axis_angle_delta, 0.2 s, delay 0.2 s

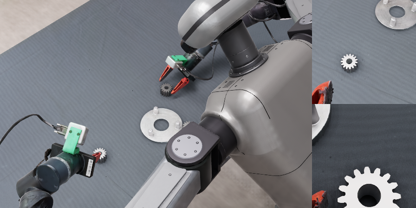R 406 -159 28, 17 81 -57, 98 -20 0, 61. L 270 307 273, 30 -74 -61, -93 -38 0, 61. Camera -291 652 1247, 43 -46 -78, -73 -68 0

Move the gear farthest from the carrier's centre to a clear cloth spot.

right position: -0.1 0.9 -1.0; rotation: 0.74 0.51 0.43 0.4; gripper: 2.1
left position: 0.0 0.0 0.0; gripper: 6.1
